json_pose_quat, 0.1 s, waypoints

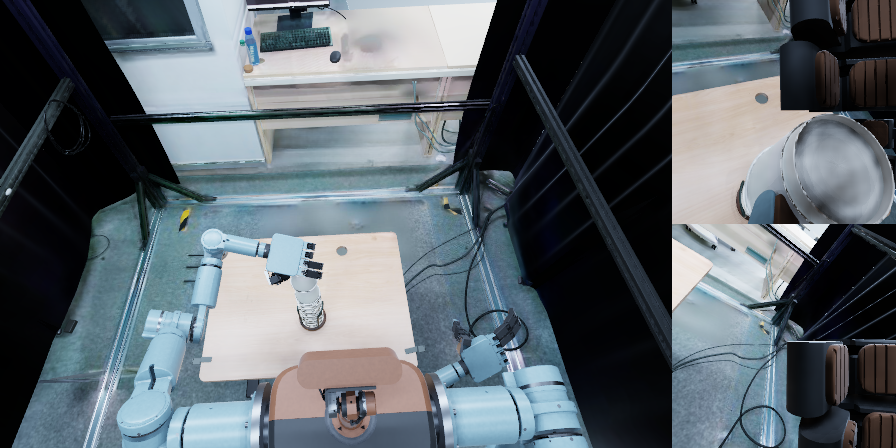R 281 -406 307, 77 4 -63, -3 100 2, 145, tips -79 -43 124, -125 -204 91, -101 -217 86, -14 -82 62, 5 -92 53. L 447 116 411, 39 3 -92, 12 -99 2, 55, tips -70 72 108, -83 142 115, -58 148 113, -12 82 61, 8 92 53. Camera -102 13 1444, 57 -1 -82, -5 -100 -2
{"right": {"position": [0.281, -0.406, 0.307], "rotation": [0.428, -0.009, 0.904, 0.018], "gripper": 0.145, "thumb": [-0.079, -0.043, 0.124], "index": [-0.125, -0.204, 0.091], "middle": [-0.101, -0.217, 0.086], "ring": [-0.014, -0.082, 0.062], "little": [0.005, -0.092, 0.053]}, "left": {"position": [0.447, 0.116, 0.411], "rotation": [0.003, -0.978, -0.060, -0.200], "gripper": 0.055, "thumb": [-0.070, 0.072, 0.108], "index": [-0.083, 0.142, 0.115], "middle": [-0.058, 0.148, 0.113], "ring": [-0.012, 0.082, 0.061], "little": [0.008, 0.092, 0.053]}}

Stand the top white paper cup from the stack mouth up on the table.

{"right": {"position": [0.281, -0.404, 0.307], "rotation": [0.428, -0.009, 0.903, 0.018]}, "left": {"position": [0.447, 0.114, 0.413], "rotation": [-0.001, -0.976, -0.060, -0.208], "gripper": 0.041, "thumb": [-0.071, 0.072, 0.108], "index": [-0.084, 0.142, 0.115]}}
